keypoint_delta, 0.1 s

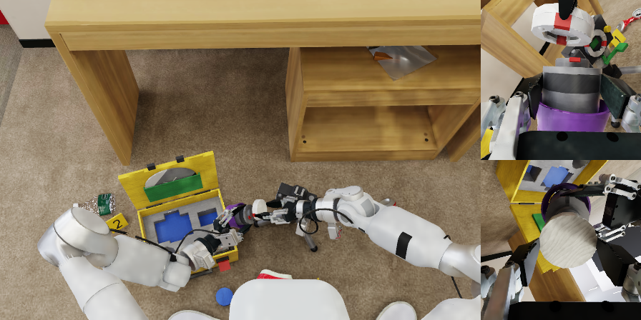R 47 1228 475, -85 49 19, -45 -49 -74, 62. L 4 1267 476, 69 27 67, 37 66 -65, 60. Camera 1581, -1 88 47, 100 1 0

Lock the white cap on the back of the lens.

R500509495489486485510508519 L500500500492485515509515485
